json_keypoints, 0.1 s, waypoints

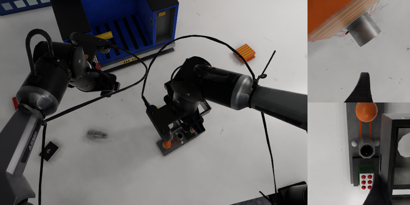R 268 -50 79, 0 -1 -100, 96 29 0, 52. L 388 141 123, 23 -11 -97, -49 -87 -2, 66. Camera 91 66 683, 36 -9 -93, -24 -97 0
{"right": {"points": [268.0, -49.0, 198.5, 233.5, -60.2, 78.6, 302.4, -39.7, 78.4]}, "left": {"points": [360.5, 153.7, 239.0, 367.2, 103.7, 122.0, 409.5, 178.3, 123.9]}}

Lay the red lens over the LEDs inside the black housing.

{"right": {"points": [262.4, -24.8, 196.0, 232.3, -34.9, 76.4, 289.8, -18.2, 75.5]}, "left": {"points": [381.5, 203.2, 238.3, 400.8, 154.7, 122.0, 429.2, 235.8, 124.6]}}
